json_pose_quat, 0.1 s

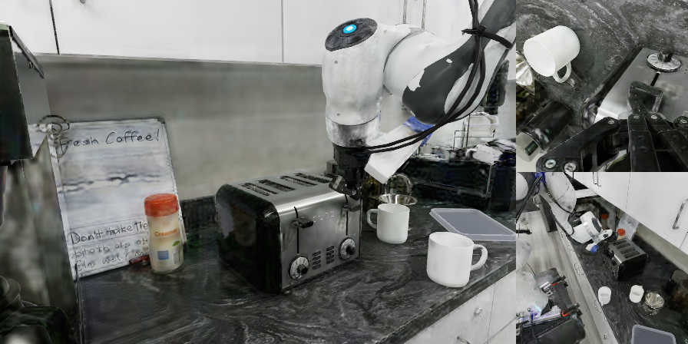R 526 -31 181, 28 -48 -83, 7 87 -48, 0. Camera 143 516 375, 78 -59 -21, -61 -79 -3
{"arm": {"position": [0.526, -0.031, 0.181], "rotation": [0.148, -0.003, 0.956, -0.253], "gripper": 0.000}}

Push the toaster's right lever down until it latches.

{"arm": {"position": [0.526, -0.030, 0.159], "rotation": [0.149, -0.003, 0.956, -0.253]}}
